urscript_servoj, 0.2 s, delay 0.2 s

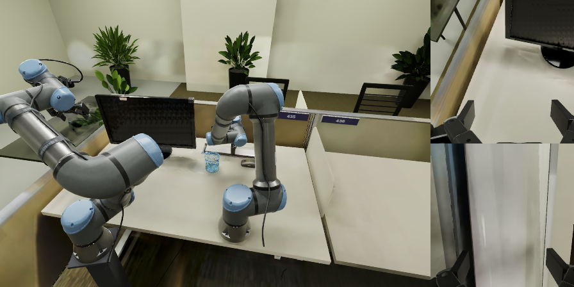R joints -86 -115 -120 -18 83 -69, 589 -434 21, 30 -11 -95, 90 -31 32, 87. L joints -44 -54 -111 -84 70 41, 377 369 429, 49 0 -87, 0 -100 -1, 88. Camera -603 -123 921, 81 -12 -57, -15 -99 0
servoj([-1.5015, -2.0023, -2.0900, -0.3196, 1.4421, -1.2067]) # right
rq_move(1) # right
servoj([-0.7735, -0.9385, -1.9305, -1.4667, 1.2162, 0.7195]) # left
rq_move(0) # left

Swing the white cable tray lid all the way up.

servoj([-1.5043, -2.0202, -2.0850, -0.3053, 1.4437, -1.2095]) # right
rq_move(0) # right
